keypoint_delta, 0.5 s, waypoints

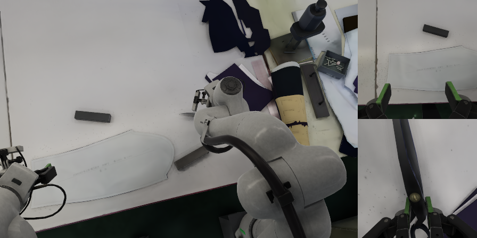R 164 1220 367, 0 100 1, 19 -1 98, 27. L -421 877 97, -13 88 45, 97 2 23, 91. Camera 1267, 0 96 28, 100 0 0

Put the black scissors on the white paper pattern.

R500487493506499525496500471
